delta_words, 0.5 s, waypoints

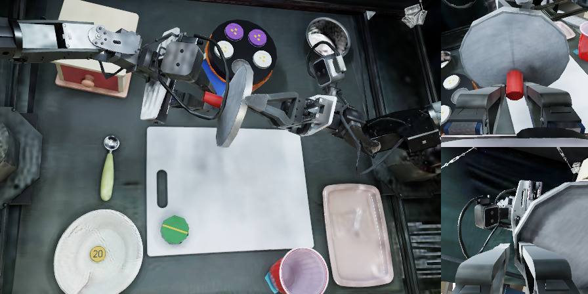R 179 562 273, -98 -8 19, -3 97 25, 10. L 126 632 303, 87 48 -10, -20 16 -97, 20. Camera 854, 22 92 32, 97 -23 0

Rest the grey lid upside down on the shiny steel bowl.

R left 1 tipaway 0 close 10 L down 1 tipaway 0 close 11
